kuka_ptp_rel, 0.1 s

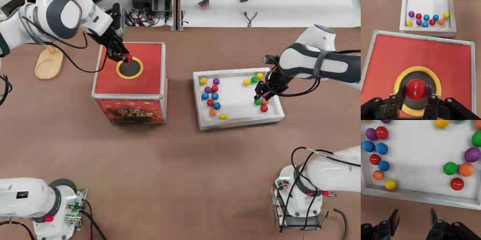R joints 8 -18 3 -152 22 125 -8, 346 -393 194, -18 26 -95, 6 -96 -28, 51. L joints -1 -1 -28 -113 -24 121 70, 488 175 354, -2 -39 -92, -100 -4 3, 34. Camera -73 23 1027, 38 -5 -92, -9 -100 2

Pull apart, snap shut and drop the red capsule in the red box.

R: PTP_REL {A1 -1.43, A2 1.14, A3 1.03, A4 -2.40, A5 -3.84, A6 6.09, A7 0.25}
R: GRIP(50.5)
L: PTP_REL {A1 0.05, A2 0.25, A3 -0.16, A4 -0.22, A5 0.26, A6 0.30, A7 0.08}
L: GRIP(0.1)
